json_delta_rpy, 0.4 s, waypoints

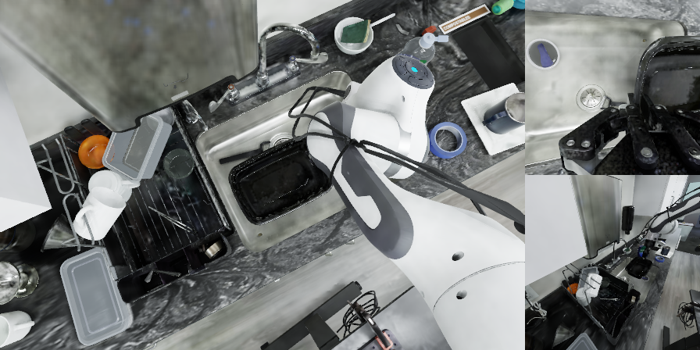R 596 -213 197, 4 28 -96, 12 95 29, 13. Camera 491 14 975, 19 -12 -97, -56 -83 0

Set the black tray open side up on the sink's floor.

{"arm": {"position": {"x": 1.9, "y": -12.3, "z": -174.6}, "rotation": {"roll": -1.6, "pitch": 0.5, "yaw": -0.5}, "grip": 0.00}}
